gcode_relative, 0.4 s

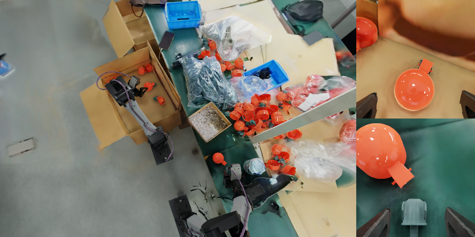R 310 -73 330, 16 62 -76, 97 -24 1, 53. L 5 660 232, 82 31 -48, 45 -87 20, 82. Camera 46 42 1336, 10 26 -96, 94 -35 0

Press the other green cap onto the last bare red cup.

T1 G91 G1 X0.1 Y0.7 Z-0.8 A-0.2 B0.3 C-0.2 S53.9
T2 G91 G1 X-0.6 Y0.2 Z-0.1 A0.1 B0.1 C0.2 S82.3
